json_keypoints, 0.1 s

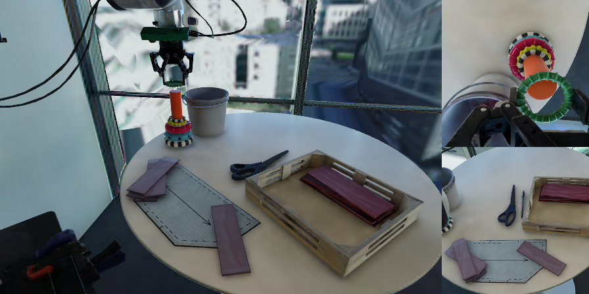R 640 369 221, -1 0 -100, -71 70 0, 62. Camera 202 -431 463, 54 69 -47, 78 -62 -1
{"arm": {"points": [640.6, 369.3, 341.5, 668.9, 340.5, 221.3, 610.7, 397.9, 221.6]}}

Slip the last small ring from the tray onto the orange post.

{"arm": {"points": [637.1, 365.3, 324.5, 651.1, 350.6, 204.5, 621.7, 379.6, 204.6]}}
